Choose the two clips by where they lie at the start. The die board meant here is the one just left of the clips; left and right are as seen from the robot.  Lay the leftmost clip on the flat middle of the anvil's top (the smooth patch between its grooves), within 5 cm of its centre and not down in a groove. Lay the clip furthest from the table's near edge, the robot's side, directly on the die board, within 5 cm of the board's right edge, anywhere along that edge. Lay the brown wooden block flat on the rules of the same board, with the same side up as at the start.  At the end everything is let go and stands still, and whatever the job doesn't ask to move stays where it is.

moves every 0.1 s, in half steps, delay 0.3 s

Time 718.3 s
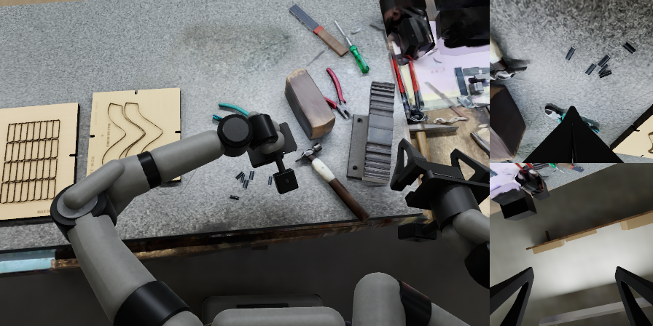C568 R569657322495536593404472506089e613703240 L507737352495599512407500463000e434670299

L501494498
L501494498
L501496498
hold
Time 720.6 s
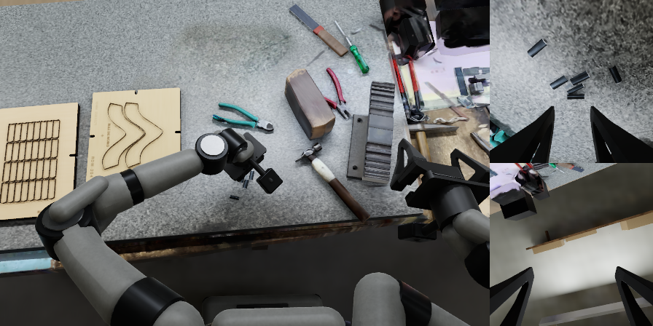C568 R569657322495536593404472506089e613703240 L494754348500600501430501429037e427675293

L494508503
L496504502
L496504502
L498504503
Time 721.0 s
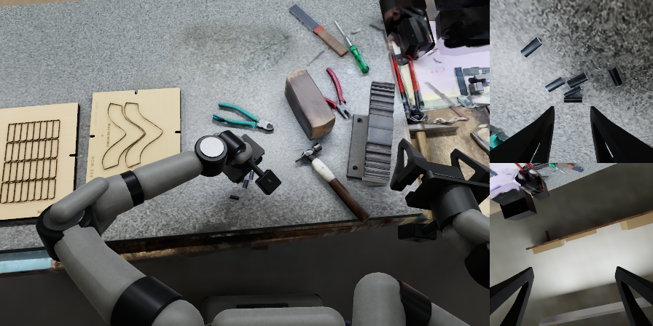C568 R569657322495536593404472506089e613703240 L494756348500600500431500428037e427676293

L496504502
L497504501
hold
hold
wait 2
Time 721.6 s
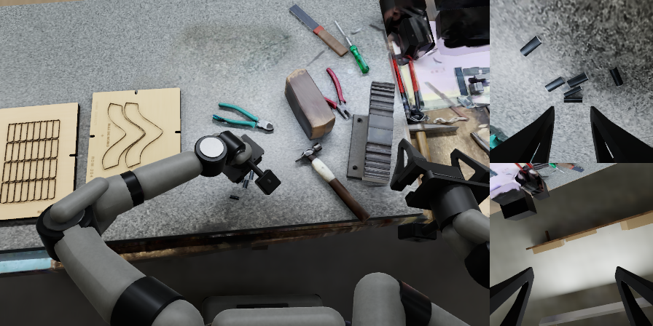C568 R569657322495536593404472506089e613703240 L493756348500600501431501427037e427676293

L496512502
L495520504500498500500
L497520501
L502514497
L504512500
L504514500
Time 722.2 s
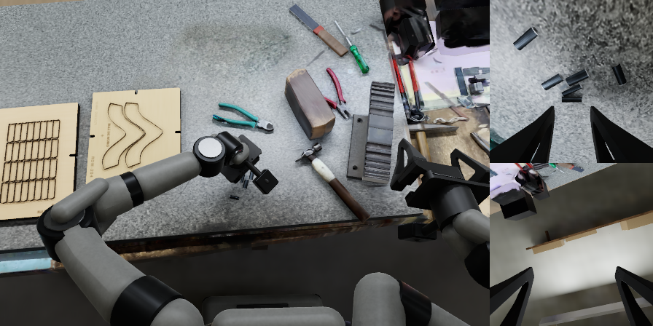C568 R569657322495536593404472506089e613703240 L492759349500600501432500426037e427677293

L503514499
L506514497
L506514497
L506510497
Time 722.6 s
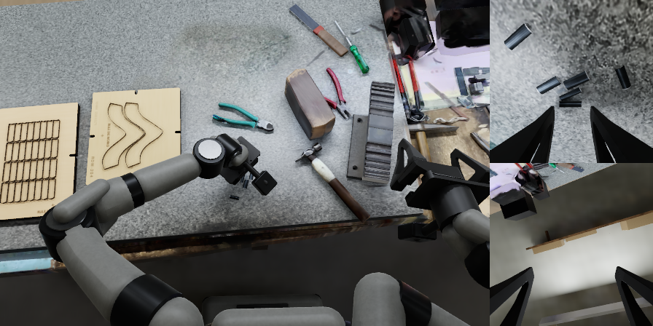C568 R569657322495536593404472506089e613703240 L491761349500600501433500426037e427678293

L505506499498500499462
L505506499498500499462
L505506496498500499476
L505500496498502499478
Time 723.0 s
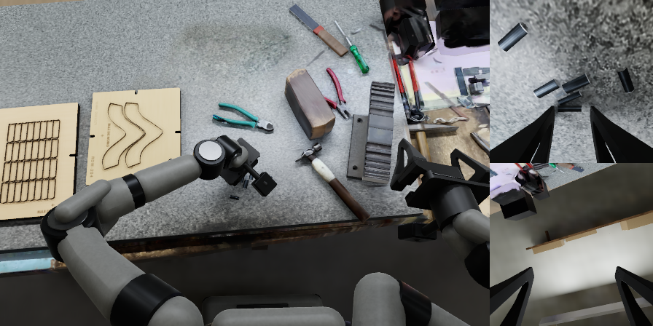C568 R569657322495536593404472506089e613703240 L491763349500600501433501426031e427679293

L503500495498502499478
L503500495498500499478
L505500496
L505500496
L505500496
L505500496
L505500496
L502500497
L502502497
hold
L508466498
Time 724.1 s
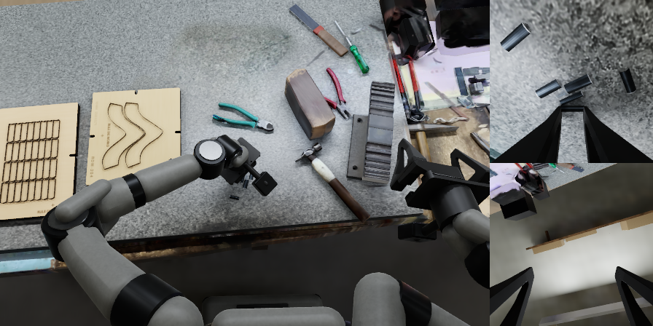C568 R569657322495536593404472506089e613703240 L491763350500600501433501426023e427679294

L514432499
L531402511507508504490
L538388529516510509490
L563400530517514510490
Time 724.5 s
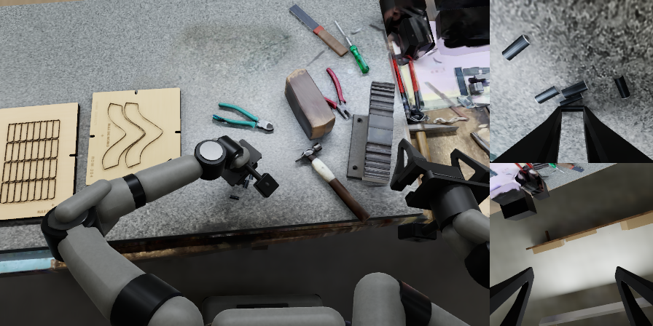C568 R569657322495536593404472506089e613703240 L493761347501600498432499426023e428678294

L587412530516518509490
L587438530514516508490
L574456532514512508490
L566464529512510507490e563468527
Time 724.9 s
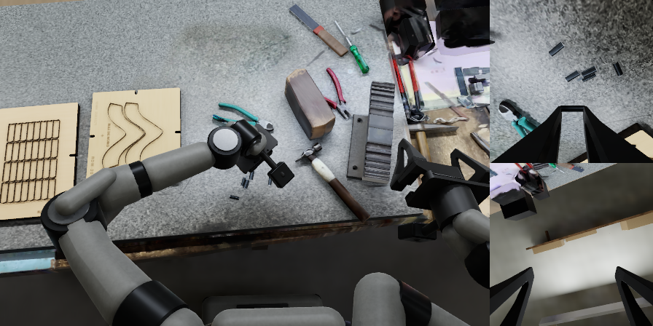C568 R569657322495536593404472506089e613703240 L505741351495600505426500433023e433670297

L543474521510506503490e545464515
L545468522510508503490
L554472522510510506490
L569470524512512507490
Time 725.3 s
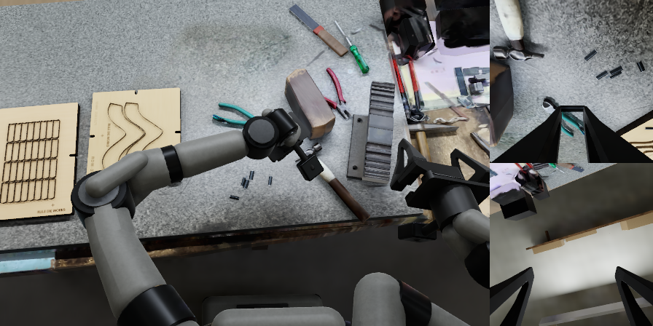C568 R569657322495536593404472506089e613703240 L516735355492599512422501437023e443668303

L552474514509512505490e551472509
L550472518507510504490e553468505
L554470527510508506490
L571468525512512507490
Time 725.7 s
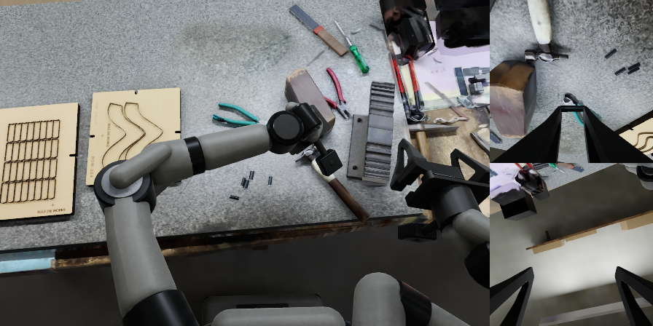C568 R569657322495536593404472506089e613703240 L526731358490598517419502442023e453665306

L552478510509512505490
L553474512510510503490
L555476521510510506490e567476497
L575472523512512507490e585474494
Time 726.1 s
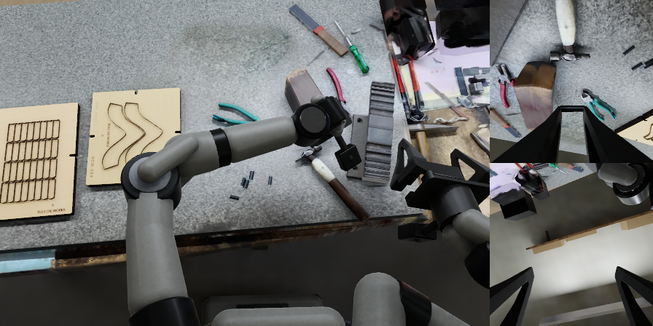C568 R569657322495536593404472506089e613703240 L536728362488597522415501447023e464661308

L560476507510510503490
L559486502507510504490
L560488512510510506490
L575488514512512507490
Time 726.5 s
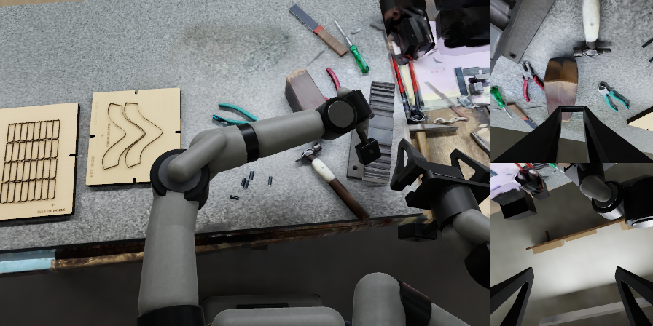C568 R569657322495536593404472506089e613703240 L547724365486595527413501451023e475659307

L559490498505512503490e560490484
L558498497505510503490e562492481
L555500509510508506490
L560504507510510506490
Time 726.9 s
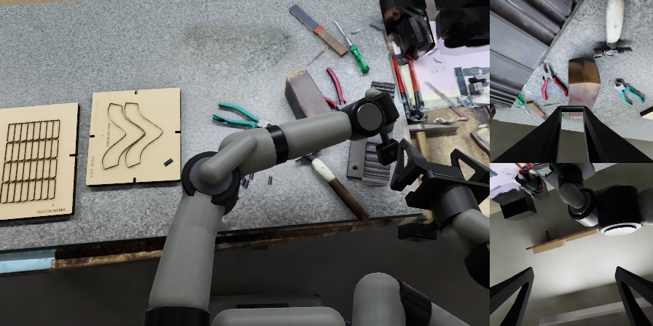C568 R569657322495536593404472506089e613703240 L558723367485593533410501457023e487659306

L562506492507512504490
L542512495505508503490
L525516501
L514520504
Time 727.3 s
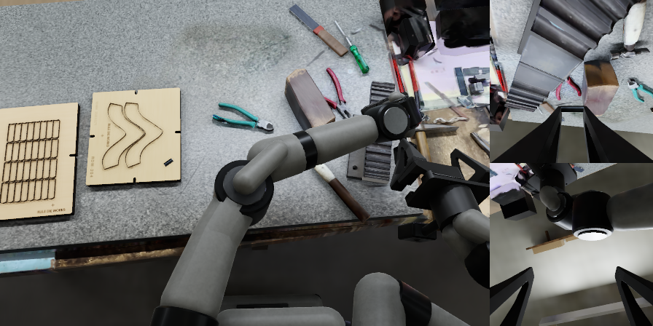C568 R569657322495536593404472506089e613703240 L568724368483591537408499461023e498660303

L511516504
L511512502
L512510500
L510510503
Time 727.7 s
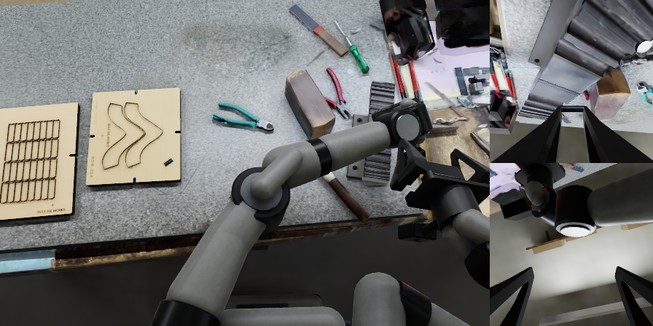C568 R569657322495536593404472506089e613703240 L572728367483591538408499462023e504663302

L507510504
L508508502
L506504501
L503500502
